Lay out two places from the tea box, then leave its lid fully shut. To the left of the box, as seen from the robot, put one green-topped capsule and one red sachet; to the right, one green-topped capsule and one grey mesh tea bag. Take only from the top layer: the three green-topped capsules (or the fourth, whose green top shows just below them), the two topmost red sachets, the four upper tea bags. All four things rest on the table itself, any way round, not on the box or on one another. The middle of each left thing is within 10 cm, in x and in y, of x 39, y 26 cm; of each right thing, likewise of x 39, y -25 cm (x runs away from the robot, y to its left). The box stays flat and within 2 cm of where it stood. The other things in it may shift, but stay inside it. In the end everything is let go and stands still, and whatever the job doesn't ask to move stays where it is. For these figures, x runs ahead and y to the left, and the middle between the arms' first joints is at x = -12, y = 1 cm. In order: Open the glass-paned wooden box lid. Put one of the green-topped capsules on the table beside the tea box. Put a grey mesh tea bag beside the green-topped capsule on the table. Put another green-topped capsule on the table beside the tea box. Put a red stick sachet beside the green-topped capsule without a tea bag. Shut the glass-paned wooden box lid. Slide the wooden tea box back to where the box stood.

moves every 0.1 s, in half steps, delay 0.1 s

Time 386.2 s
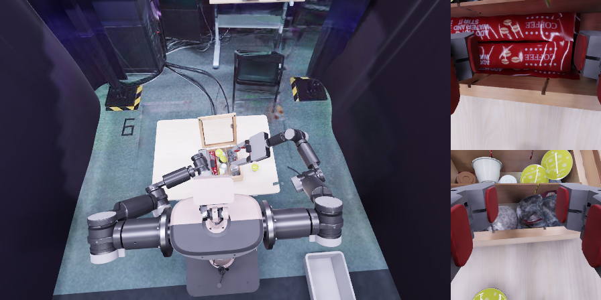C562 R516836418437577509498486599068e604759355 L478856408510595529511528405106e423759338

hold
hold
hold
hold
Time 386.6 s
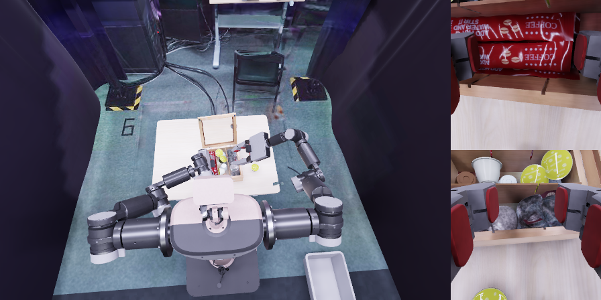C562 R516836418437577509498486599070e604759355 L478856408510595529511528405106e423759338

hold
hold
hold
hold
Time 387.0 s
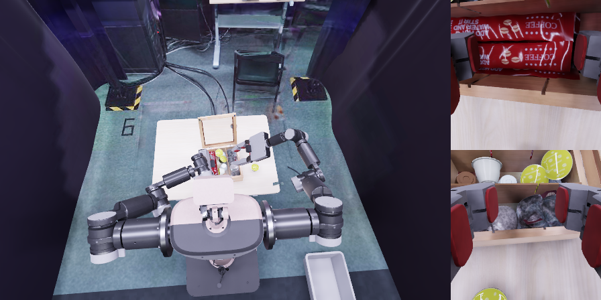C562 R516836418437577509498486599070e604759355 L478856408510595529511528405106e423759338

hold
hold
hold
hold
